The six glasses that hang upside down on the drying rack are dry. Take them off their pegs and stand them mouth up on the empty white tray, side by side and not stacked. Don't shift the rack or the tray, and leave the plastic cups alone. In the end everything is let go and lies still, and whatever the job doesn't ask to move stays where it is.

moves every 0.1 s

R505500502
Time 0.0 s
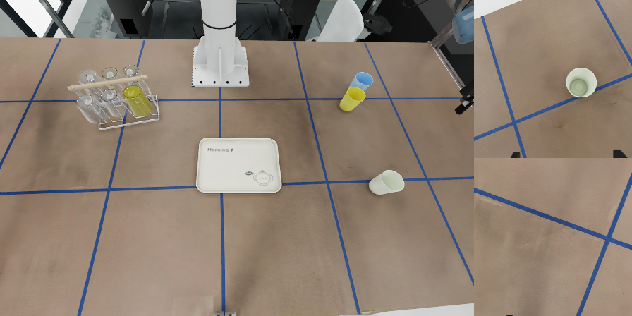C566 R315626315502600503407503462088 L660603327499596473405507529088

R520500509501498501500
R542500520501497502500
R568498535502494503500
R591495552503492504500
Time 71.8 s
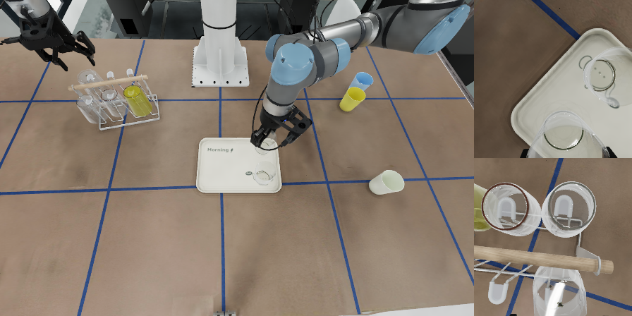C566 R372632386500600501406500465082 L531650334499600500430500429072

R497504501 L503505499
R498504501 L504505499
R498504501 L504505499
R498504501 L504505499
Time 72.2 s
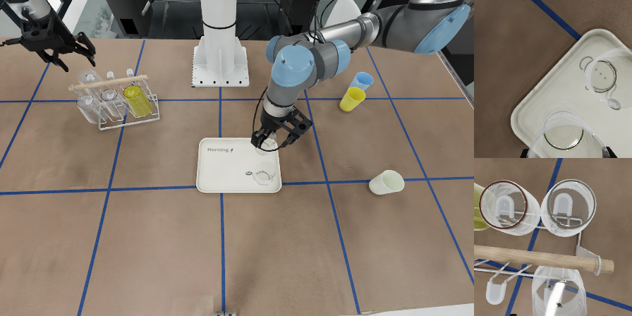C566 R372633387500600501406500465082 L531651334499600500430500429072

R497503500 L503505499
R498503500 L503504500
R498502500 L502503500
L502503500
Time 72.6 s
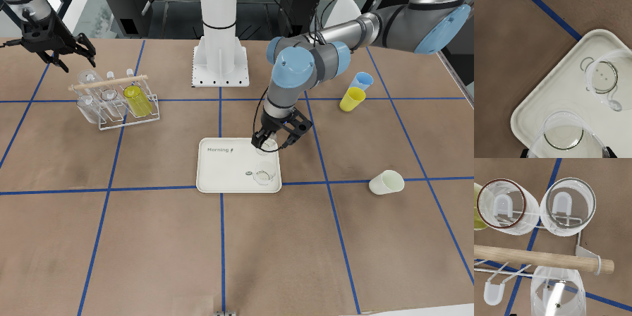C566 R372633387500600501406500465082 L531651333499600500430500429072

L502502500
L502502500
L502501500
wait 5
R500504500 L499504500
R500508500 L499508500
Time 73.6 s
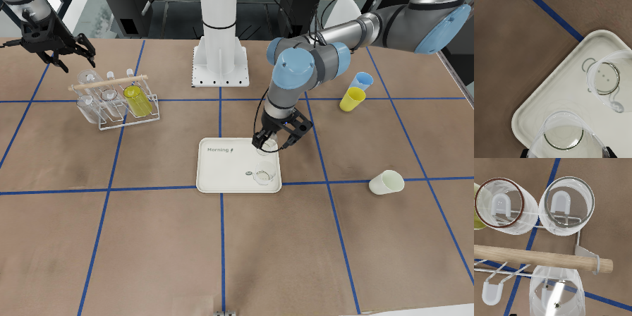C566 R371634387500600501406500466082 L532652334500600500430500428072

R500512499 L499512500
R500513499 L500514500
R501514499 L500514500
R501513499 L500514500
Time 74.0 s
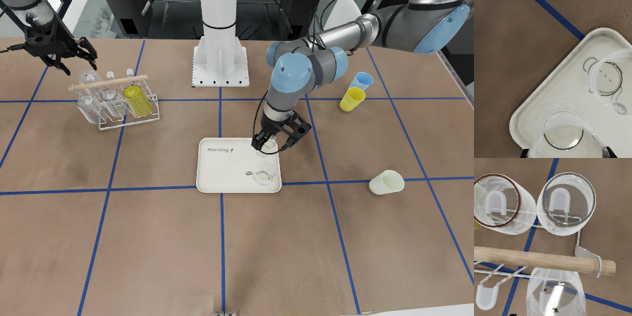C566 R371637387499600501406500466082 L532655333500600500430500429072

R501511499 L500512500
R501510500 L500511500
R501509500 L500509500
R501509500 L500509500
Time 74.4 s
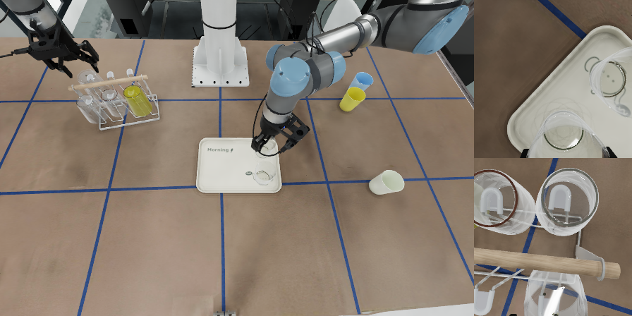C566 R371639387499600501406500466082 L532658333500600500430500429072

R501508500 L499508500
R501507500 L499508500
R501507500 L499507500
R501506500 L499506500
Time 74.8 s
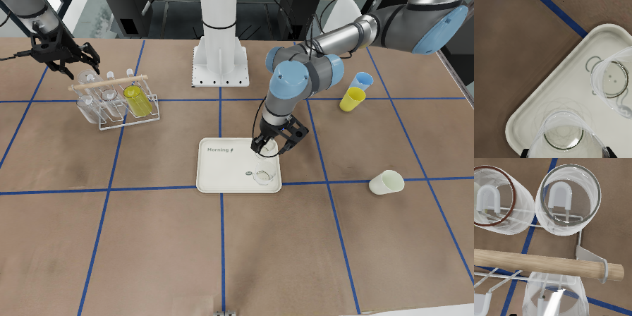C566 R371641387499600501406500466082 L532659333500600500430500428072

R501506500 L500505500
R501505500 L500505500
R501505499 L500505500
R501504499 L500505500
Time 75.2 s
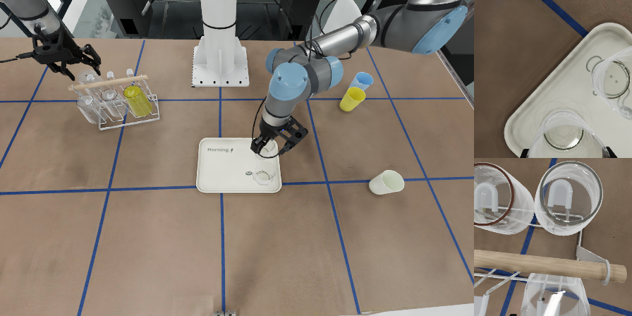C566 R371642387499600501406500466082 L532661333500600500430500429072

R501504499 L500505501
R501504500 L499504501
R502504500 L499504500
R502504500 L499504500
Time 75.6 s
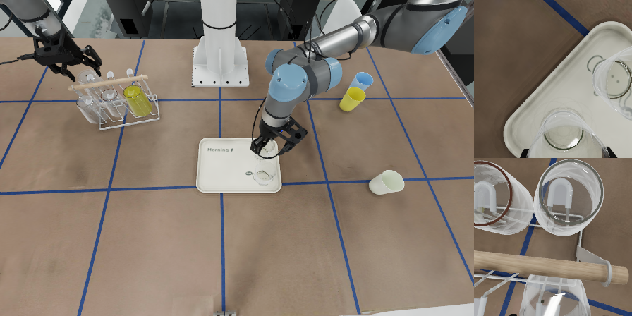C566 R371643386499600501406500466082 L532662333500600500430500429072

R502504500 L500504500
R501504500 L499504500
R501504500 L499504500
R501503500499500500460 L499503500500499500516
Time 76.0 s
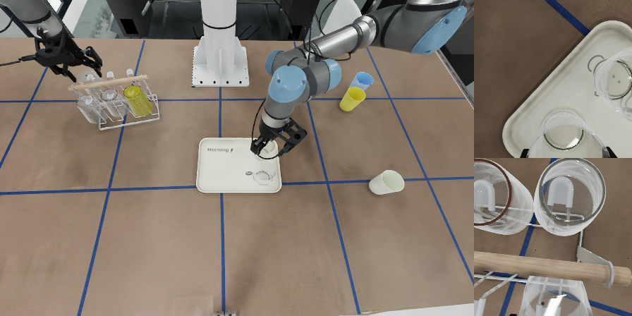C566 R371644387499600501406500466082 L532663333500600500430500428072

R501502500499500500460 L499502500500499500516
R501501500499500500460 L499501500500500500516
L499501500500500500516
R500500500500499500460 L499500500500500500516
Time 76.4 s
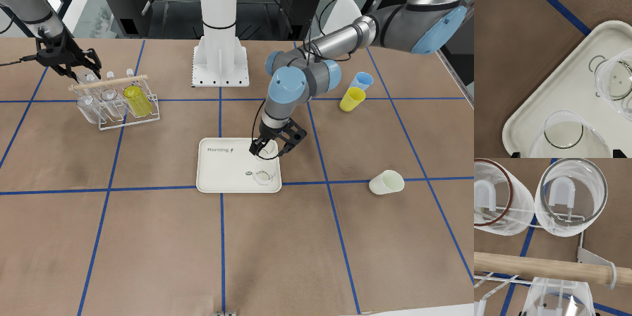C566 R371645386500600500406500466066 L532663333500600500430500428088

R500500500500499500460
R500500500500500500460
R500495501500500500460 L499493500
R500490501 L499485500
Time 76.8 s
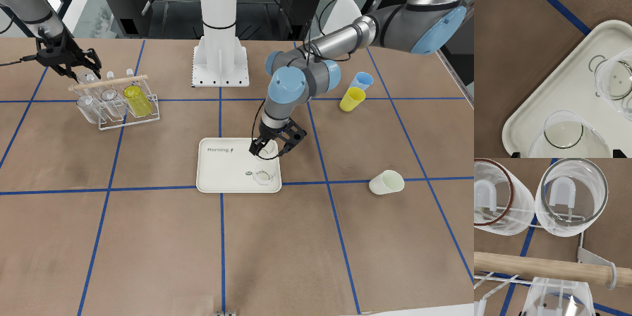C566 R371644387500600500406500465066 L532663334500600500430500428088

R500476501 L499466500
R501463501 L499447500
R501453500 L492432501498503507500
R501447500 L485422502497506513500
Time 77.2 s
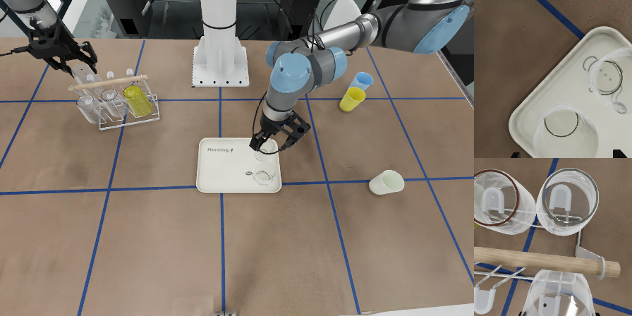C566 R371637387499600500406499465066 L531652334498600500430499429088

R501444500 L472421505495509519460
R501442500 L462423508494511523460
R506440497500501492490 L456429509493512525460
R511439495499503484490 L453434510492512526490
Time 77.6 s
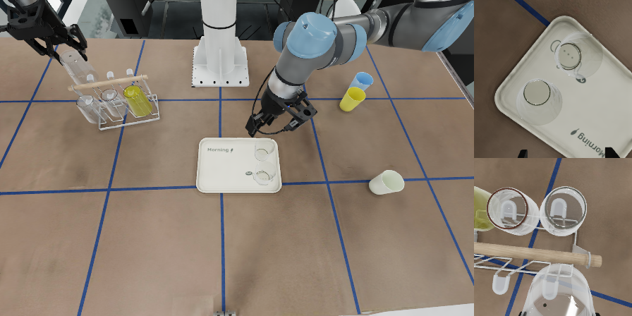C566 R371625387500600500406500466066 L524636335483599496426485434076

R522443487498505476490 L453439510492512526460
R532448481498506471490 L454442510491511526471
R540453475498506468490 L454443510491511526485
R545457471498506468490 L455444510491511526485
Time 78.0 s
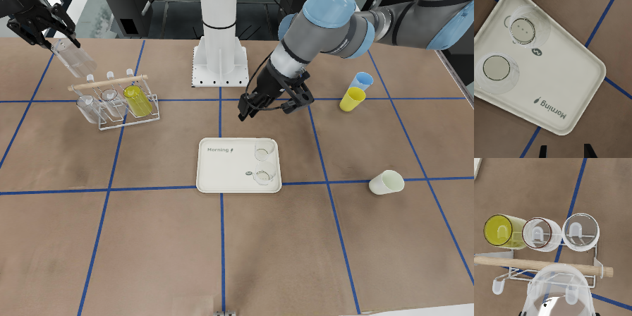C566 R377612383520598499406518470066 L512622337462592492426464443039

R548459469499506467490 L455444510491511526493
R549459468500506467490 L455444510490510526500
R549460468501506467490 L455443510490510526500
R549460468502506467490 L455444510490510526500
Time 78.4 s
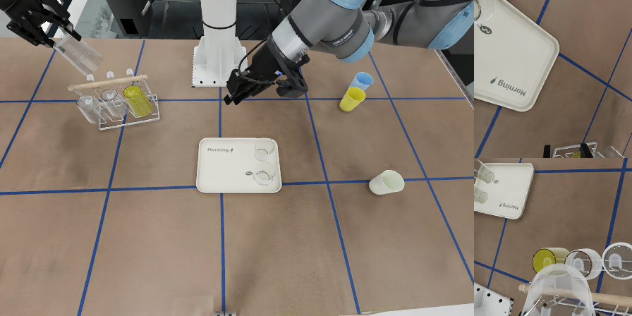C566 R390602375549587496415546476066 L499607339440579489432442455032

R549460468504506467490 L454444510490510525500
R549460468505505467490 L453444510490510526500
R549461468506504467490 L453444511490509525500
R548461469506503467490 L453444511489509526500
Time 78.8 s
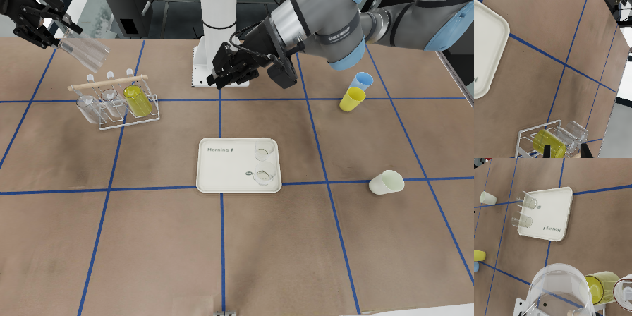C566 R403592367571571496430569482066 L488593341424563488443425466032

R548461469507502467490 L453444510489509526500
R548461469507501467490 L454444510489509526500
R548460469508500467490 L454444510489509526500
R548460469508500467490 L454444511488508526500
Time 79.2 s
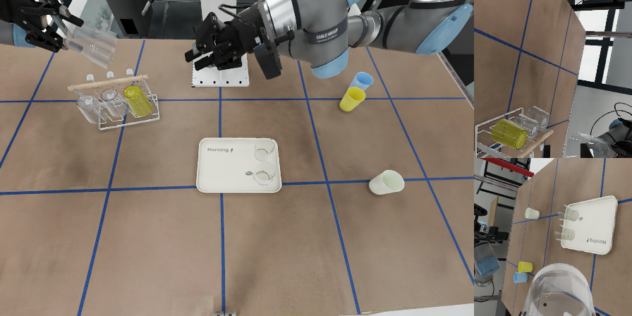C566 R413584361585552498448585487066 L478582343412547489457413476032

R548460469509499467490 L454444511488508526500
R548460469509498467490 L454444511487507526500
R548460469509497467490 L454444511487507526500
R548459469509496467490 L454444510487507526500
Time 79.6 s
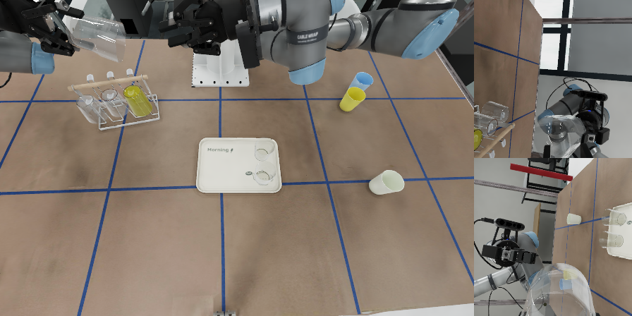C566 R426574352597523502477597494066 L465567346403523491478403490032

R541465475507496472490 L462452509489505522500
R533472480506496477490 L469461507491504518500
R522481487504497485490 L480474505494503512500
R513488492502498491490 L488484503496502508500
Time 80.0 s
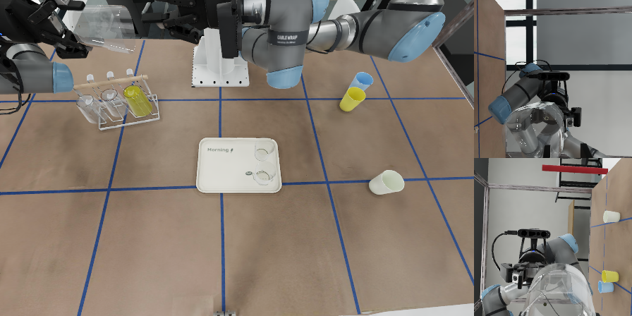C566 R434567347600503505497600499066 L457557348400507494493400498032

R507493496501499495490 L494491502498501504500
R504496498 L497496501
R502498499 L499498500
L499499500
